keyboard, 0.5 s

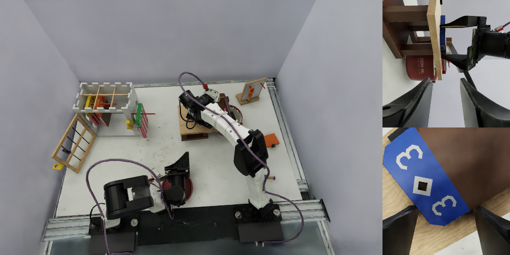R 47 850 518, 25 83 50, 88 2 -47, 71. L -31 851 334, -6 0 100, 0 -100 0, 34. Camera 995, -1 87 49, 100 1 0

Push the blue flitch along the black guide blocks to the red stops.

R> w1 z16
